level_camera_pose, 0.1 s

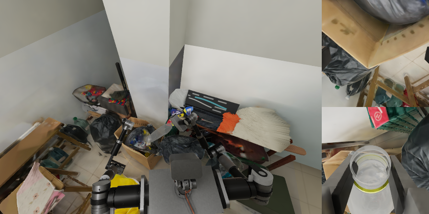R 80 1037 651, -26 84 48, 59 53 -61, 24. L -392 1161 659, -24 94 25, 10 28 -95, 81. Camera 1476, -2 77 63, 100 3 0
R520759413474584548559553439024 L402790415476594525510528405081

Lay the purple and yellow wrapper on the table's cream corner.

R514769411477585547548552429018 L402790415476594525510528405082
